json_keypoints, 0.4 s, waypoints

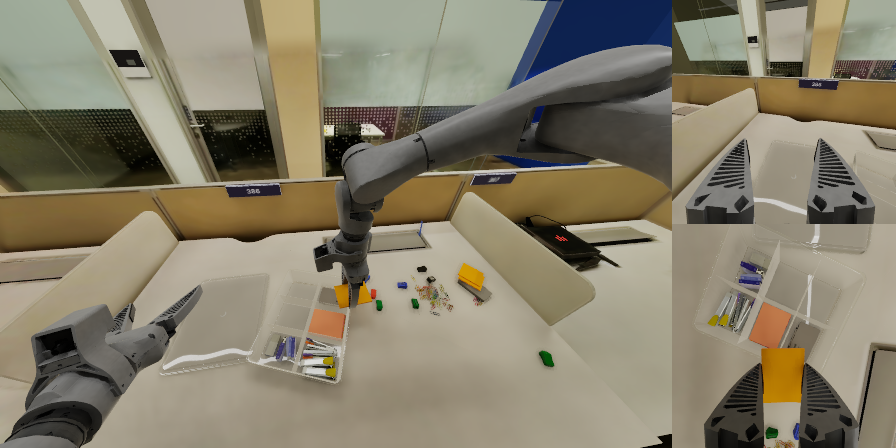R 376 -12 109, 0 1 -100, 98 22 0, 71. L 285 411 234, 86 32 -39, 35 -94 0, 119. Base. Camera 56 27 631, 78 0 -62, 0 -100 0
{"right": {"points": [376.6, -13.1, 229.4, 331.6, -22.3, 109.4, 420.8, -2.4, 109.3]}, "left": {"points": [182.0, 371.6, 281.1, 309.7, 345.5, 233.7, 260.7, 475.7, 234.0]}, "base": [0.0, 0.0, 0.000]}

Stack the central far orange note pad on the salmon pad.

{"right": {"points": [341.2, 37.6, 222.6, 298.8, 39.0, 103.2, 379.5, 35.4, 101.9]}, "left": {"points": [181.9, 371.6, 281.2, 309.7, 345.3, 233.8, 260.7, 475.7, 234.1]}, "base": [-0.1, 0.1, 0.000]}
